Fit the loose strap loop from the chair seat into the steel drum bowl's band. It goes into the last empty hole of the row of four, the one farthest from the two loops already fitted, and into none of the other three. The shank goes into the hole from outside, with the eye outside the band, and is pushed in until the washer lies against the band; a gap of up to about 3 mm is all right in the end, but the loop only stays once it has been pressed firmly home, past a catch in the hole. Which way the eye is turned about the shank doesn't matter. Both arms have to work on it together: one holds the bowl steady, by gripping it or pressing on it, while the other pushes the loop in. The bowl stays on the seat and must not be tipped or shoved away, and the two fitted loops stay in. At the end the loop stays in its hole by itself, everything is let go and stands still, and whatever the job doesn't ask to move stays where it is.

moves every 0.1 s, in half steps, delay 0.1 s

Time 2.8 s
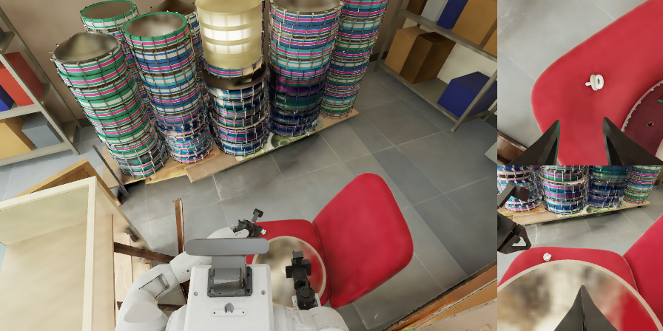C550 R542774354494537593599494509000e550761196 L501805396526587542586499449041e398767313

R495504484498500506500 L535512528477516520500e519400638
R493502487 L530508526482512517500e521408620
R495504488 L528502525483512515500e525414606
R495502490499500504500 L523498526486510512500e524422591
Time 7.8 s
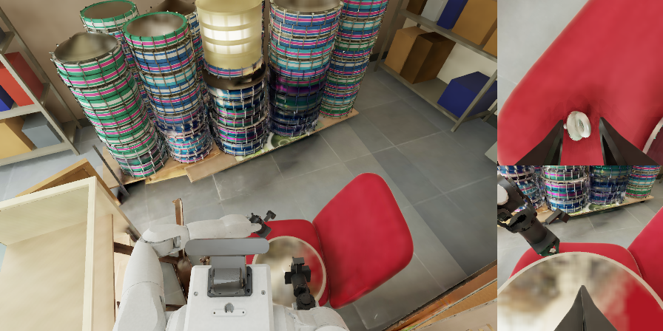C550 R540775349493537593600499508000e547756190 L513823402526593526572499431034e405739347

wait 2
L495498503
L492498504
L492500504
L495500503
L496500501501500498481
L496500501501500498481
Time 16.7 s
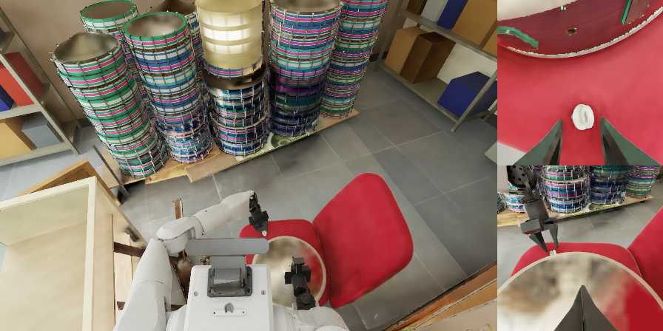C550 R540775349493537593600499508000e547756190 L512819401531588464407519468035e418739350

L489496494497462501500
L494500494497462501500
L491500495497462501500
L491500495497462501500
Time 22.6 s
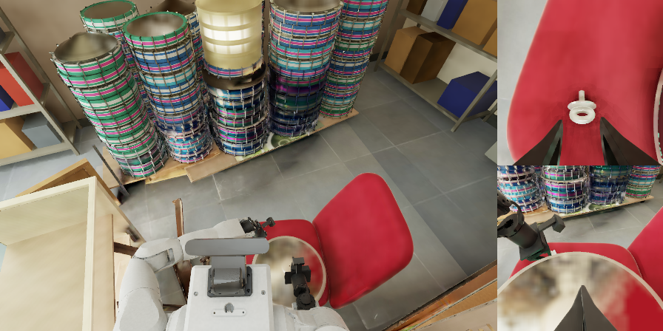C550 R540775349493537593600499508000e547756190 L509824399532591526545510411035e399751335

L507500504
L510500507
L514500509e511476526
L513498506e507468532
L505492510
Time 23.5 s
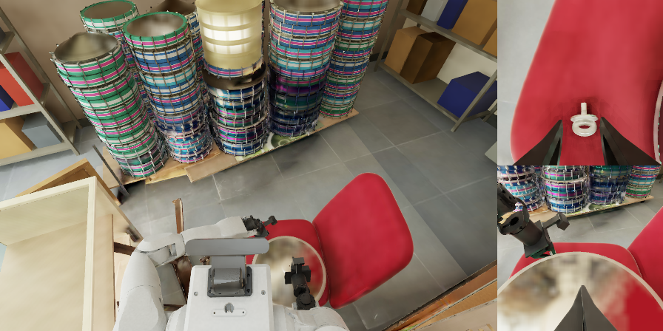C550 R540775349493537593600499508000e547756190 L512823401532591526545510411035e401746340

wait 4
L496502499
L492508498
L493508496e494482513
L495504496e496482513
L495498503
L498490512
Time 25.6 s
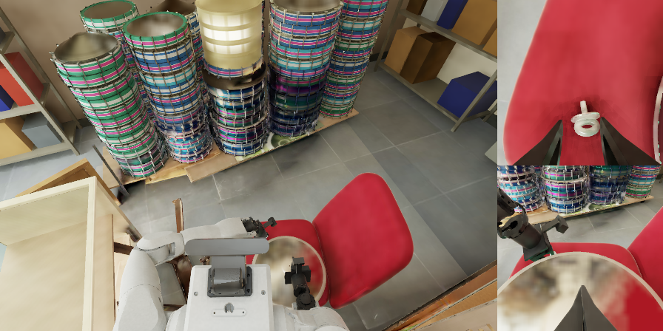C550 R540775349493537593600499508000e547756190 L511825399532591526545510411035e400745341

Le499490508
Le499490508
L501494504
hold
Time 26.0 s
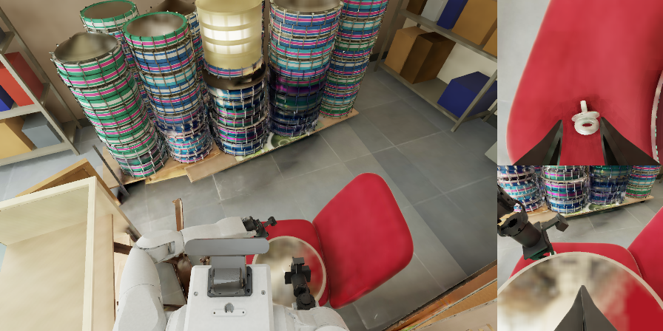C550 R540775349493537593600499508000e547756190 L511823400532591526545510411035e400743342

L500504494
L499504496
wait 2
L501502498
L499506496
L499506496
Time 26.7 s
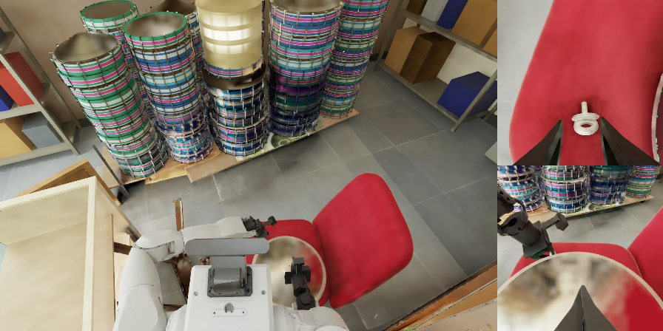C550 R540775349493537593600499508000e547756190 L511823400533591527545510411035e400743342

L499506496
L499504496
hold
hold
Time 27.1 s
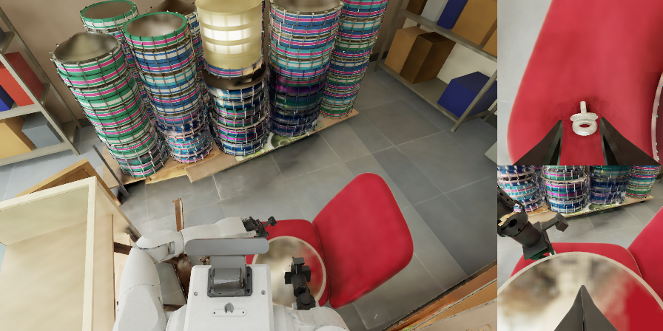C550 R540775349493537593600499508000e547756190 L511824400533591527545510411035e400743341

L499504496
L498506493
L500506494
L499504497
L500500500500500500464
L502498501500500500464
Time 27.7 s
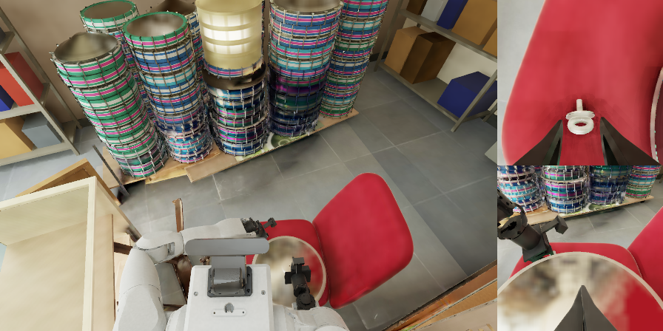C550 R540775349493537593600499508000e547756190 L511825399533591527545510411035e399744341

L500498500500500500477
L499498502500500500478
L500500500500500500478
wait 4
R498504499497500501500 L499492504501512492490
R498506499496500501500 L498486508500524485490
R498508499 L486484517502528486490
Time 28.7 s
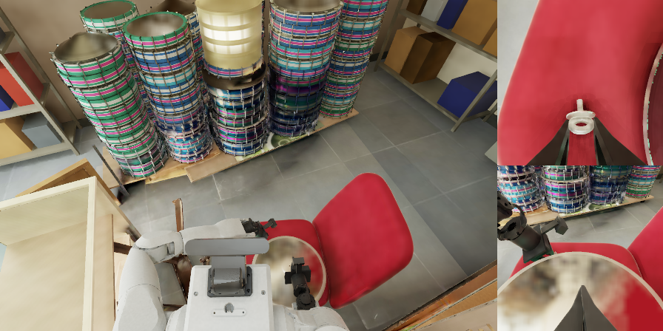C550 R540776349493538592600499508000e547756190 L513825397538589523540506409022e398742342

R497508501496500499500 L485480527505526485490
R496508501494500498500 L491484520503526484490e478490497
R496508499 L495484515503526484490e483506488
R497506501496500499500 L494498505498524485490
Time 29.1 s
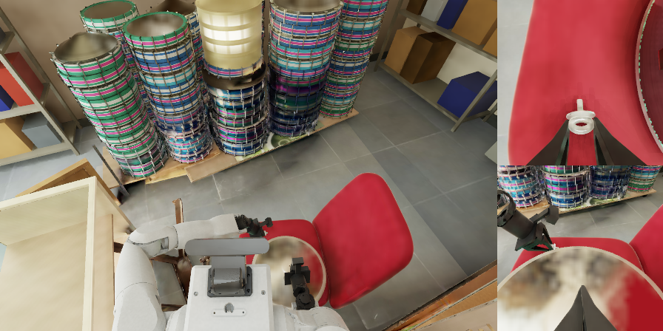C550 R540777349493541591600500508000e547756190 L511821400552584516521505402022e393736344

R498508499 L492502498497526484490
R496508501496502501500 L493498502498530485490e496508492
R498510499496502501500 L495486509502534482490e501514490
R497510501496500499500 L499488510499528483490
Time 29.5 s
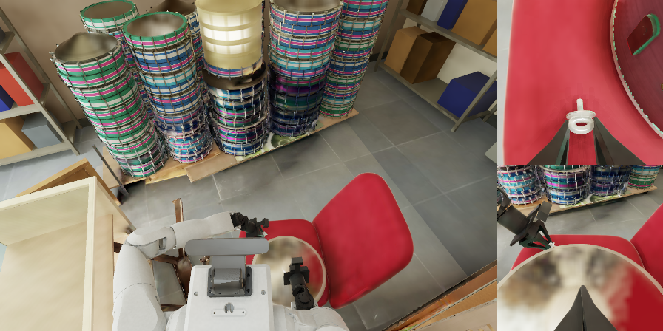C550 R539778348493543590600500508000e547756191 L511820398564577501500501400022e392737343

R497510501496500499500 L497498501498526487490
R496510501494500498500 L498496499498530487490
R498508499 L507490498498536485490e529518501
R498508499496500499500 L512486502500534487490e534522500
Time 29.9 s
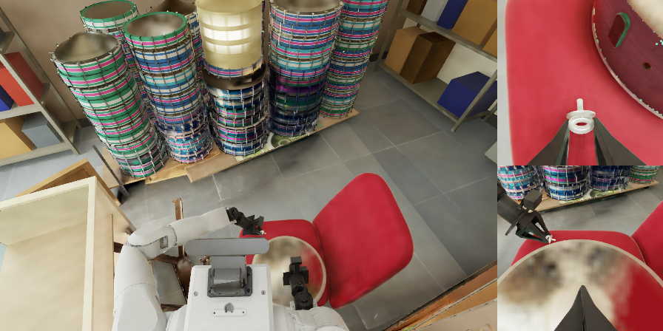C550 R539780348493546589600500508000e546757191 L509819398570570485479500402022e394738343

R498510499496500501500 L515492498498526487490
R496510501494500500500 L511502487495532488490
R496510501 L510498488497536489490
R496508501496500499500 L512494495499532489490
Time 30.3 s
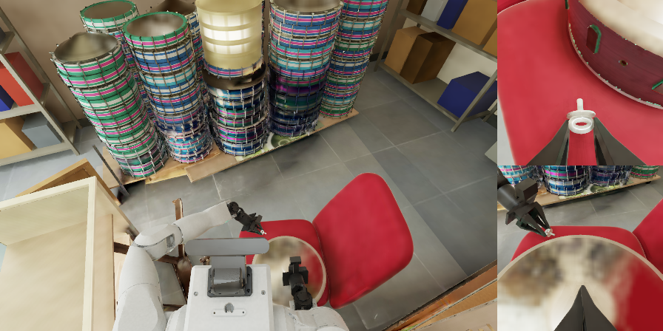C550 R538782348493549587600500508000e546758192 L509818398571563468457502410022e400741344

R498510499 L513490498501528490490e544510508
R498510499496500499500 L514490494501530490490e550510507
R497510501494500498500 L515492492501534490490
R497510501 L516496488501536492490
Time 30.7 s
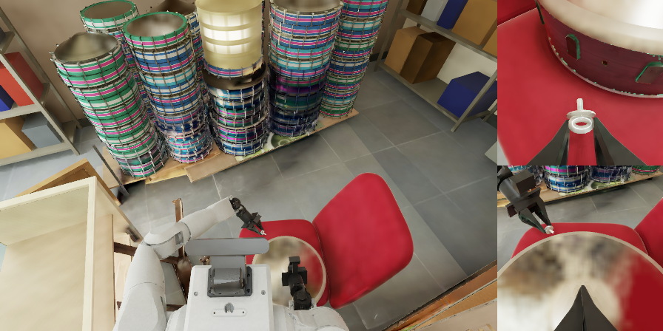C550 R538783348493551586600500508000e546758192 L510816397566558452439505421022e409742346

R497508501496500501500 L521494488502536492490
R498510499 L520490490503532490490
R498510499496500499500 L519488493503528490490
R497512501 L514492494504530493490
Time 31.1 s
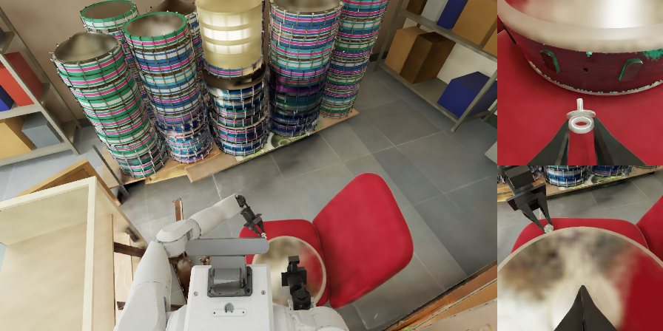C550 R537785348493553584600499508000e546759193 L511816394556555438422510438022e420742348

R497514501 L515496492505534491490
R499514502 L522492490504524493490
R500512500e512502502 L526494485502514494490
R500514500e512502502 L517494485501512496490
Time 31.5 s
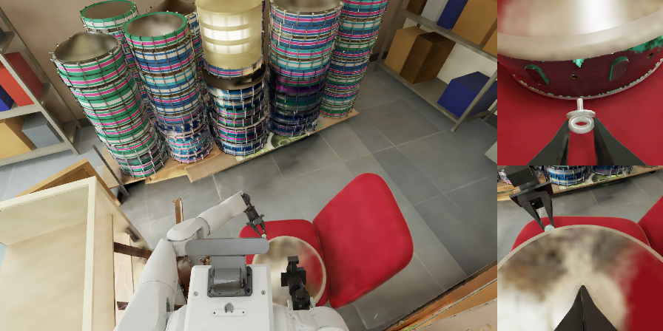C550 R537786348494553584600499508000e546759193 L513816391546554430412515454022e428742350

R501516498 L509498486503512497490
R501518498 L507498490503510497490
R501516498 L506498495
R501516498 L503498499
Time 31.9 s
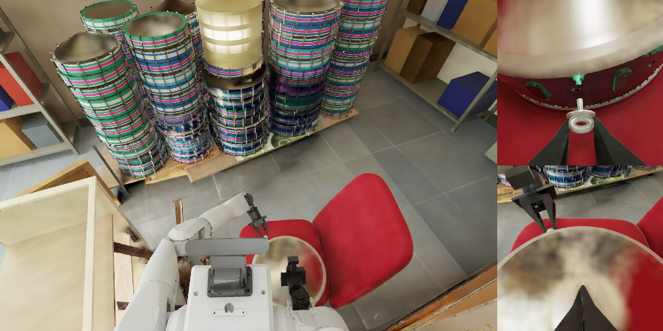C550 R537786348494552585600499508000e547759193 L514815390543554428410518460022e430742350

R499516496 L504498499
R501516496 L504498499
R501516496
R499516497 L504498499
R499516497
R501516496
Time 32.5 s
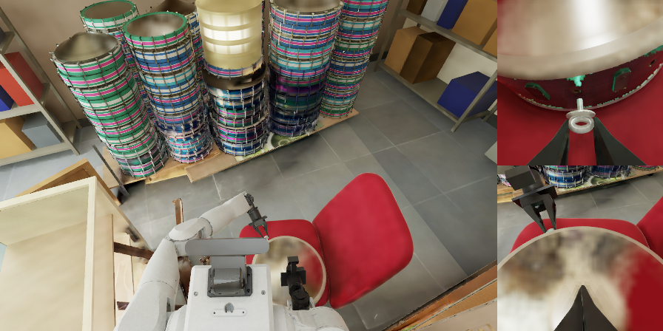C550 R537786348494552585600499508000e547759193 L515815389543554428410518460022e430742350

R501516496
R501516496
R501516496
R501516496
R499516496
R501512496 L504500495
R501510496 L509500492
R501510496 L506502494
R499510496 L499504496
R499510496 L499504497
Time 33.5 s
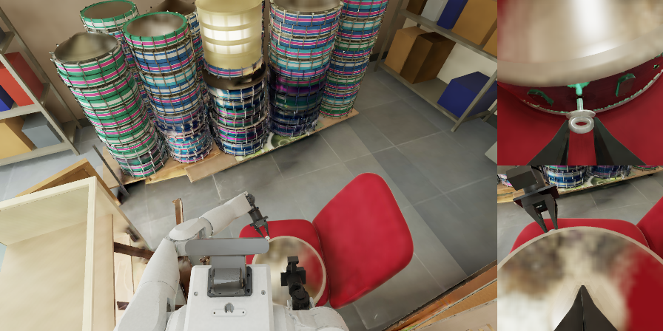C550 R537786348494552585600499508000e547759194 L516814388542554427410518461022e431742350

R501510496 L499504497
R501510498 L498504499
R501508498 L498504499
R499508497
R499510496
R501510496
R501508498
R501508498
R499510497
R499510496
R501508498
R501510498
R501510498
R501510496
R499510496 L500502494
R499510496 L500504487
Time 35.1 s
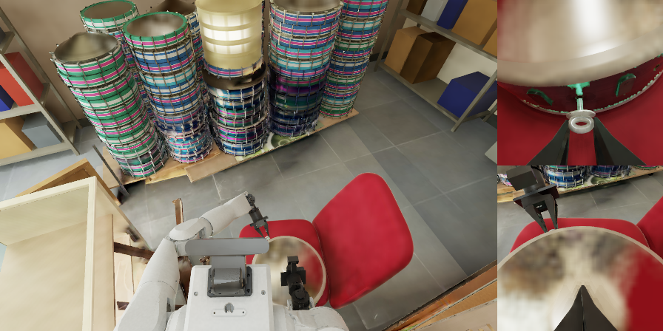C550 R537786348494553585600499508000e547759194 L516815388542555428410518461022e430742350

R501508498 L501504484
R501508498 L497504489
R501510498 L495504496
R501510496
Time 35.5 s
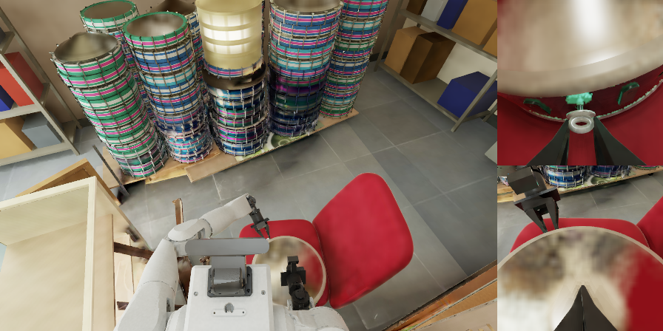C550 R537786348494553585600499508000e547759194 L517815386542554427410518461022e429742349

R499510496
R499510497
R501508498
R501508498
R501510496
R501510498
R499510497
R501508498
R501510496
R499510496
R499510496
R501510498 L503500499
R501508498 L503498499
R501508498
R501510496
R501510498
R499508497
R499510497
R501510496
R501510496
R501510496
R499508497
R499508497
R501508498
R501508498
R501510498
R499510496 L502498501
R499510496 L503496499
R501510498 L505496497
R501508498 L506496495
R501510496 L508498494
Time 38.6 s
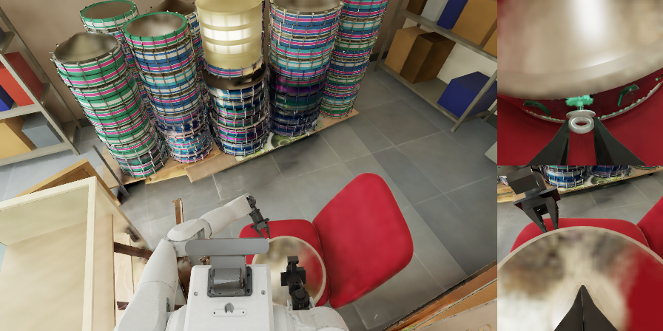C550 R537786348494553585600499508000e547759194 L517815386542555428410518461022e429742349

R499510496 L509500492
R499508497 L509500490
R501508498 L512500489
R501508498 L512502489
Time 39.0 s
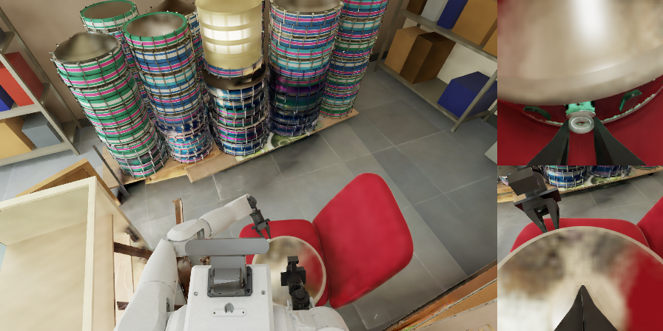C550 R537786348494553585600499508000e547759194 L518815385542555428410518461022e428742349

R501508498 L509502490
R501510498 L507502490
R501510498 L507502492
R499510496 L507502492
R499510496 L507502492
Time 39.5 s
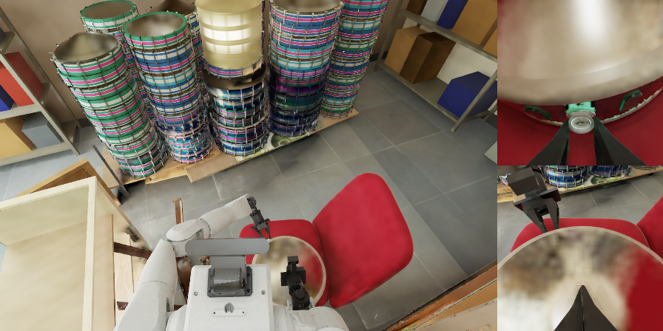C550 R537786348494553585600499508000e547759194 L518815385542555428410518461022e428742349

R501510496 L507502492
R501508498 L507504492
R501508498 L507502492
R499508497 L506502494
R499510497 L506502494
R501508498 L506502494
R501508498 L506502494
R501510496 L506502494
R499510496 L506502494
R499510496 L506502494
R501508498 L503500497
R501508498 L500500500
R501508498 L500500500498500499516
R499510497 L500500500498500499516
R501510498 L501500498500500500515
R501510496 L498498506
R501510496 L496496507
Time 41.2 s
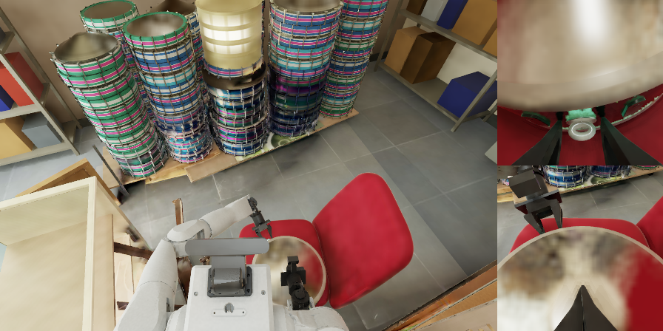C550 R537786348494553585600499508000e547759194 L519815384542554427410518461037e428743349

R499510497 L496496507
R499508497 L496496507
R501500498502500501500 L486492523
R501490498506500502500 L480486538
R500478500510500501500 L473482552
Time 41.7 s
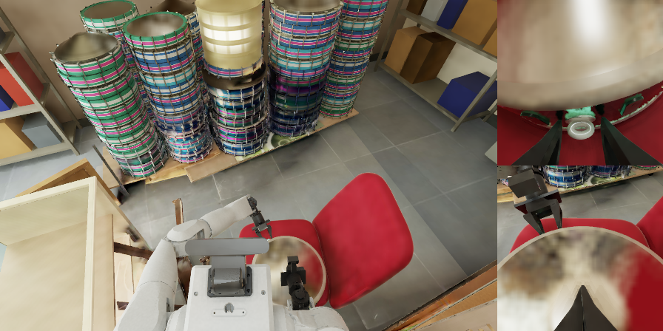C550 R537786349494552585600499508000e547759193 L517815384541554427409517461037e429742349

R498470499512500502500 L477480552
R500468500512500502500 L486480544
R499468502513500500500 L489484534
R499470504512500502500 L492490525
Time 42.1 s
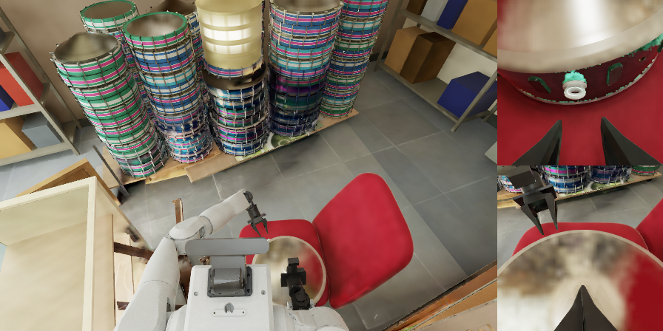C550 R537785348493549587600500508000e547757192 L512813393541555427409517461037e431740351

R499470504512500502540 L497494516
R501468504513500500540 L499494508
R501468503513500500532 L503494505e499488508
R501468503511500499512 L500494506e499488508
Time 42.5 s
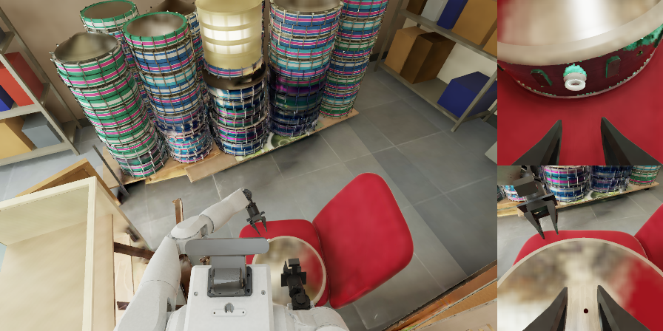C550 R536782348493544590600500508033e547756191 L512812394542554427410517461037e433739351

R501470503510500501500 L497494510
R501468504512500502500 L500494506
R501476503508500501500e511496497
R499482502e511498499
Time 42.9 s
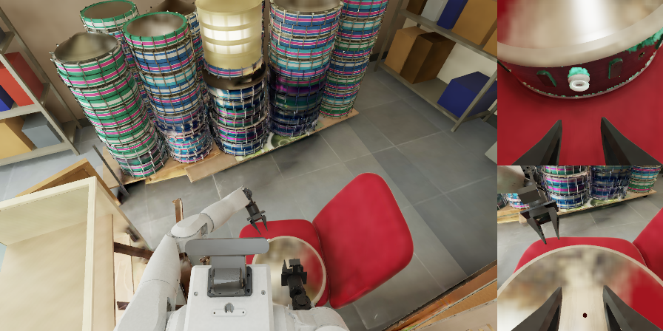C550 R537779348493540592600500508039e547755190 L512811395542554427410518461037e433738352

R499484504
R499482504
R499482502
R499482502
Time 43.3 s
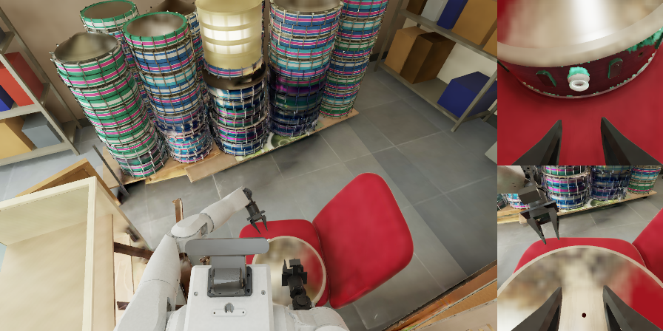C550 R537778348493539592600500508039e549755190 L512811395542555428410517461037e433738352

R499488502
R501494503
R500498500
hold
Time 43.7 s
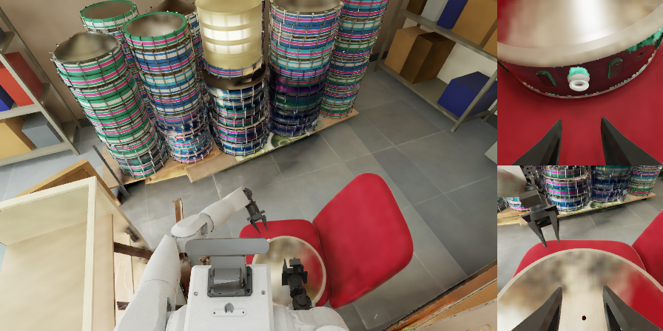C550 R537777348493538592600500508039e549755190 L512811395542555428410517461037e433738352

hold
hold
hold
hold
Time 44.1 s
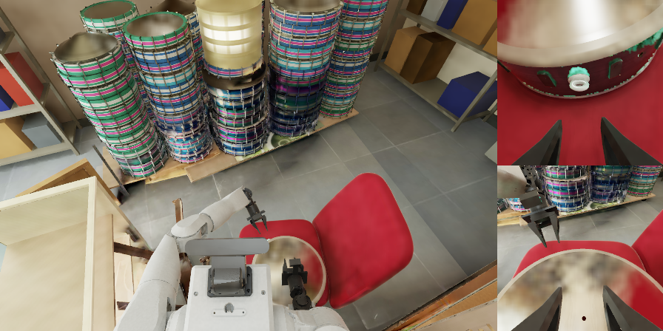C550 R537777348493538592600500508039e549755189 L512811395542555428410518461037e433738352

hold
hold
hold
hold
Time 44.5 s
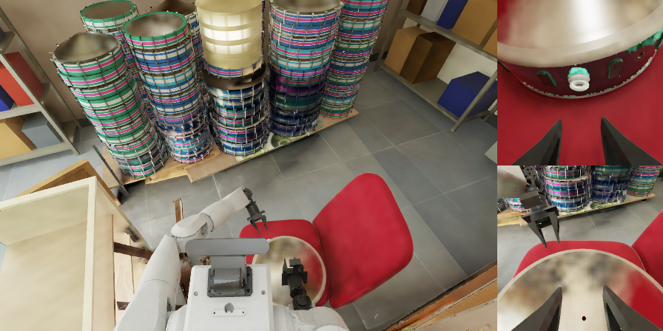C550 R537777348493538592600500508039e549755189 L512811395542555428410518461037e433738352

hold
hold
hold
hold
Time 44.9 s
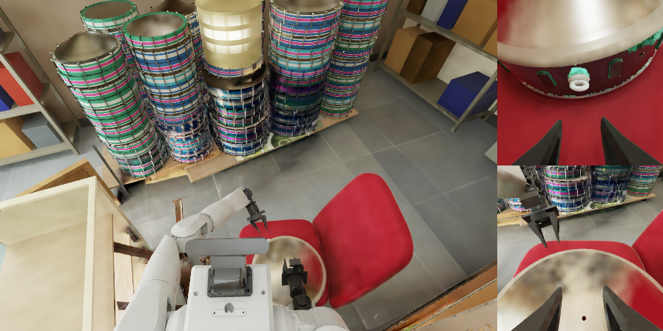C550 R537777348493538592600500508039e549755189 L512811395542555428410518461037e433738352

done
